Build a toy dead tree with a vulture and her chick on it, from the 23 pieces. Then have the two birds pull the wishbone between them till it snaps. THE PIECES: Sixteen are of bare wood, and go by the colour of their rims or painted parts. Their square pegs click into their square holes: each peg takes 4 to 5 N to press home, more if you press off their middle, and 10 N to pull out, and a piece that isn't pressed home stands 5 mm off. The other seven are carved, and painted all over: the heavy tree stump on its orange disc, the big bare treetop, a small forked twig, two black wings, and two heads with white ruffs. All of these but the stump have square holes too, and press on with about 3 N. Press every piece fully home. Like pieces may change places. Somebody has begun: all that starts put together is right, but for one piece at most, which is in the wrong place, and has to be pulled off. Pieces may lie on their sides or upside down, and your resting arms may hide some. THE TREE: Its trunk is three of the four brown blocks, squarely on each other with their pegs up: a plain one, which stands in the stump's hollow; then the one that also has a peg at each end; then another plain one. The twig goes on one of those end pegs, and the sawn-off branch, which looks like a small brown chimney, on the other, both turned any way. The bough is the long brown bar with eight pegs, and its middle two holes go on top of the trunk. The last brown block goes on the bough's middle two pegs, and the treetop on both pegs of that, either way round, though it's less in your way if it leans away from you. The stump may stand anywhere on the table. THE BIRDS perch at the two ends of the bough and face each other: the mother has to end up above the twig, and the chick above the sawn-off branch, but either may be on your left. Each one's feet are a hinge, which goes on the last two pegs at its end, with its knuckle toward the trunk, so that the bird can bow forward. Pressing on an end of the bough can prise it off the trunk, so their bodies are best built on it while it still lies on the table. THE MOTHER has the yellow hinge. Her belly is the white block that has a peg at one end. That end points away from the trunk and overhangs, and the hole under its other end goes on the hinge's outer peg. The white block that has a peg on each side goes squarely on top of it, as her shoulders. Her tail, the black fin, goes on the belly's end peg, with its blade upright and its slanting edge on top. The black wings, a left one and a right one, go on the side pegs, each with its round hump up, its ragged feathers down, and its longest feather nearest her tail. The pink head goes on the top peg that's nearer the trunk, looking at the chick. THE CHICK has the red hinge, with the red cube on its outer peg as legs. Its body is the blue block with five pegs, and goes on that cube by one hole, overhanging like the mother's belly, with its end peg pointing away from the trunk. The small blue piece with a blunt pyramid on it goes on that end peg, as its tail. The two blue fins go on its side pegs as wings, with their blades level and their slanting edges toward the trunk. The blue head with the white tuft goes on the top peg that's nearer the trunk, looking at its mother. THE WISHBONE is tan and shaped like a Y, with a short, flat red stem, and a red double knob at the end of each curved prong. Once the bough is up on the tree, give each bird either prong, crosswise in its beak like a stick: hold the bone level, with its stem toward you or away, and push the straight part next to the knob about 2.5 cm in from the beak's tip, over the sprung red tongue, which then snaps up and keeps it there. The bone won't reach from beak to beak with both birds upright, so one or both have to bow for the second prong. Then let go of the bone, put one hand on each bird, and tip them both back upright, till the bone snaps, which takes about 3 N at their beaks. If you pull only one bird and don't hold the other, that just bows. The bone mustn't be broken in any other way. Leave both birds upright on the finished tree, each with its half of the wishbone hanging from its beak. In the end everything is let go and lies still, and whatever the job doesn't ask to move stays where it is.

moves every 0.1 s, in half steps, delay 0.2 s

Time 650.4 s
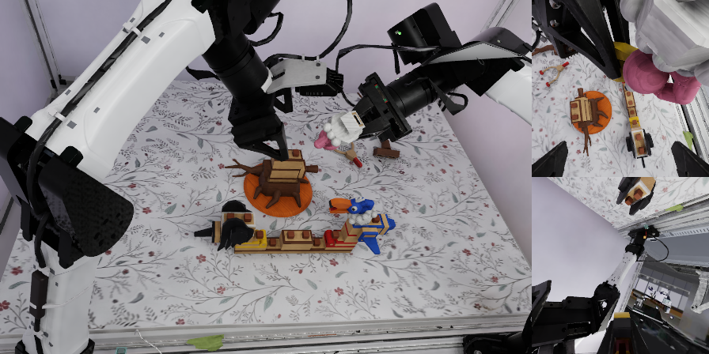C551 R534596350420547463557539428012 L519599351562579498488507401094

R497508503508498499490 L490494472471498485500
R497500503513496502490 L488490474471498485500
R497494503517496505490 L490488472472498482500
R498490501517494506490 L492488471473498484500
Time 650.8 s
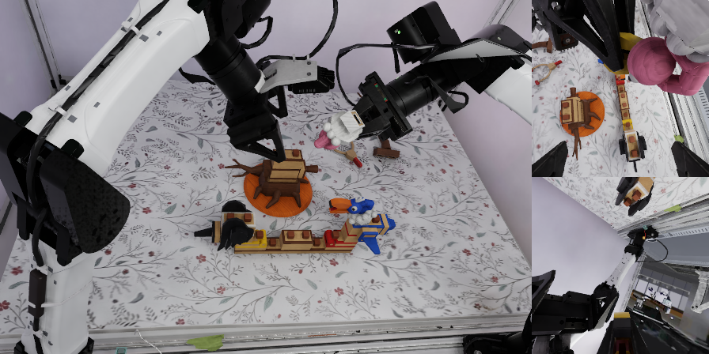C551 R534597351421548463557539428012 L517600351565576493491498400094

R497488499515496507490 L493492470476500487500
R497488499513496506490 L499488473481502490500
R497488499510496505490 L500490470484502491500
R497494499508496504490 L499492473485502493500
